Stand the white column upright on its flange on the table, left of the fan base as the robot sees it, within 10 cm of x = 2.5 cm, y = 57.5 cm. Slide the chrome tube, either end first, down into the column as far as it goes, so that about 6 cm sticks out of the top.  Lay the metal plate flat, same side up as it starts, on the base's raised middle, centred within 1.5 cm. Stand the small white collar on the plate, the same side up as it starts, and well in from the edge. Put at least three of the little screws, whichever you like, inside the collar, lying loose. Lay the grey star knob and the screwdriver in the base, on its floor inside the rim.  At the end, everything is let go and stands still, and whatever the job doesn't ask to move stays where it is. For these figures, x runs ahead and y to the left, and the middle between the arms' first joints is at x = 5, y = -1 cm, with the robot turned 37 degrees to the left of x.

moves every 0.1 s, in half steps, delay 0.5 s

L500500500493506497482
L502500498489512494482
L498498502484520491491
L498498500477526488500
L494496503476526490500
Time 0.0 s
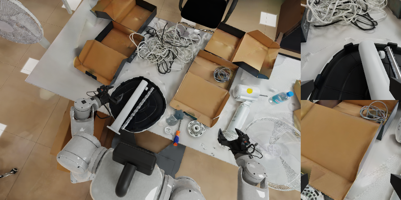C572 R610722278499555583600500501089e575659158 L446726342553558562578496437090e410712227

L495496505478526490500
L498502500476524492500
L498506498473524497500e428450570
L504516489473516509500e430444560
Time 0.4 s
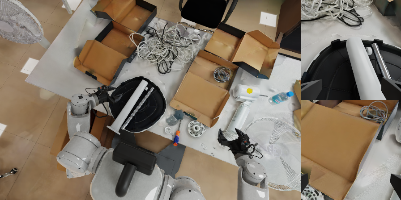C572 R610722278499555583600500501089e575659158 L448726341565560546567481428073e402711235

L501530484474508523500
L510532476481500528500
L504548465481494540500e396332552
L508556454484490548500e423342559
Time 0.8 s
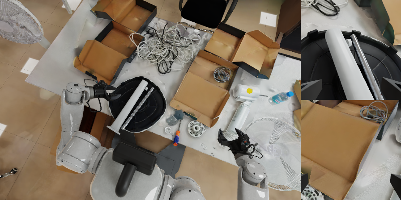C572 R610722278499555583600500501089e575659158 L448726339576561521551463423073e388703248

L507558450487486551500e453368566
L509558448487484551500e479402571
L509554450489484553500e497424582
L506546456491486549500e512446585
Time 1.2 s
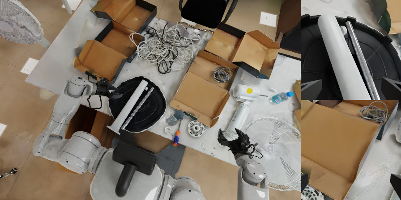C572 R610722278499555583600500501089e575659158 L450730339567573514557462427073e373686258

L502534465494486544500e521488569
L500520480498490535500e526518550
L511502494501496518500
L518496501501498508500
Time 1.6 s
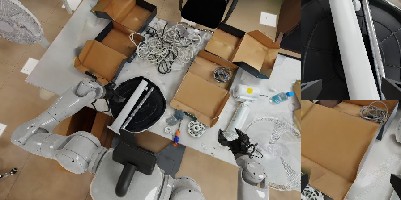C572 R610722278499555583600500501089e575659158 L452739333545588515572474435073e366670267

L509504496500496510500e514510522
L513506492499498508500e512504522
L506500501501498508500
L508502499501496506500
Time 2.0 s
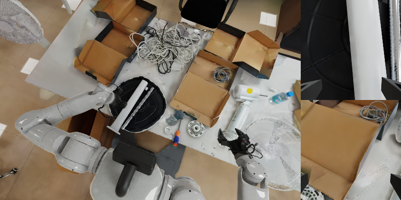C572 R610722278499555583600500501089e575659158 L452745327522596514581490442073e369669277

L508504497499496506500
L509506492499498506500e512502520
L508504497e508490521
L501498504
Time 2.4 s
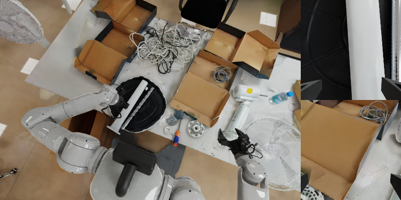C572 R610722278499555583600500501089e575659158 L452746326514598514583496444073e372672281

L499496504
hold
hold
hold
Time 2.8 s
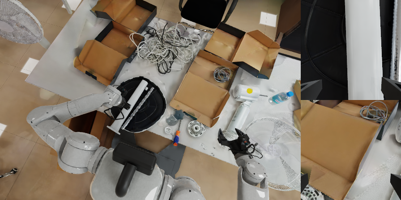C572 R610722278499555583600500501089e575659158 L453748325510599514584499446073e374673284

hold
L517524495500496502500
L531546490500494502500
L538552485498496498500
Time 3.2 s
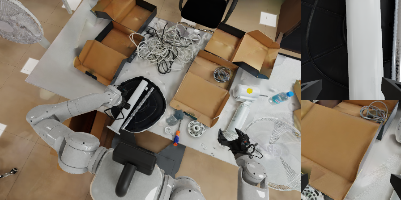C572 R610722278499555583600500501089e575659158 L453747325510598514584499446073e376674284

L523532490e517512513
L509530496e509498515
L500528510
L501528506
L502524502
L502522500
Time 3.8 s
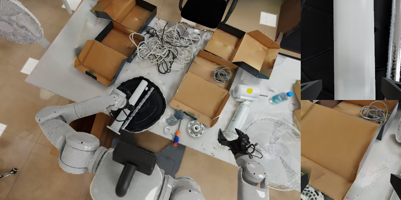C572 R610722278499555583600500501089e575659158 L459756323509599514586499449073e379680285

L500520500e504496509
L500516498e504492511
L497508507
L499510504
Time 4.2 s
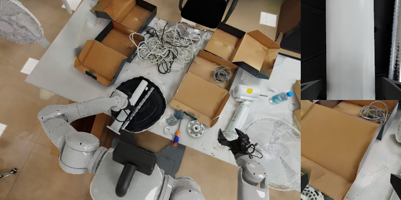C572 R610722278499555583600500501089e575659158 L460760325509598515586500449073e380680287

L500512502
L500512502
L500508500
L500506498498498500460e501494508
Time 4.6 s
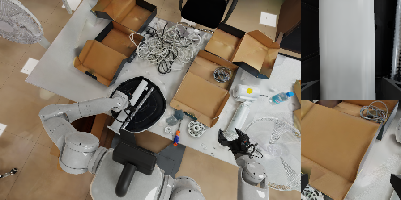C572 R610722278499555583600500501089e575659158 L460763325509598515586500449073e381681288

L500504498498498500460e501492508
L496500503500500502460
L498498502500500500460
L498498502500500500460
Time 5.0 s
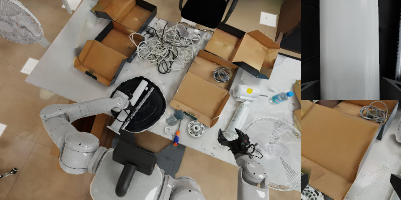C572 R610722278499555583600500501089e575659158 L460765326509598515586500449073e382681288

L500500500500500500460
hold
hold
hold
